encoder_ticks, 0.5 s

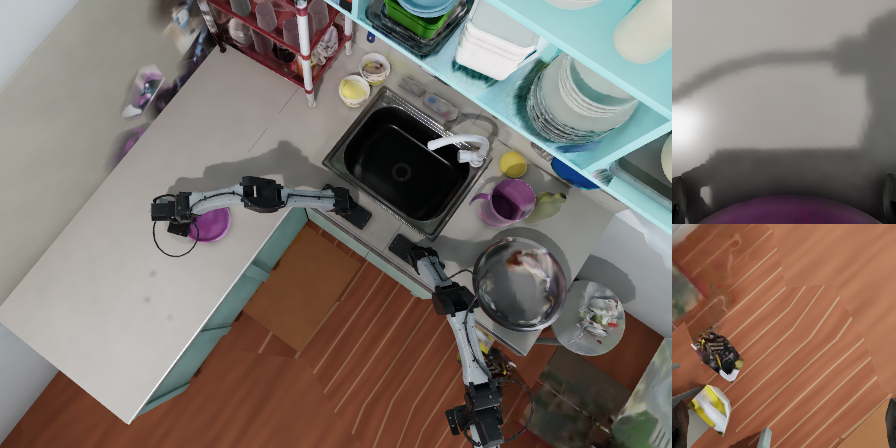R joints -132 121 123 -62 0 0, -344 -541 194, -32 -36 -88, -74 67 0, 98. L joints 131 146 128 -53 8 19, -360 594 15, -11 33 -94, 93 37 1, 98. Camera -307 -30 1656, 14 10 -98, 58 -81 0
547,3427,3444,1337,2046,2051,98,3543,3710,3506,1444,2133,2260,98

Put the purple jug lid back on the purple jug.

547,3427,3444,1337,2046,2051,98,3542,3705,3503,1446,2124,2259,98
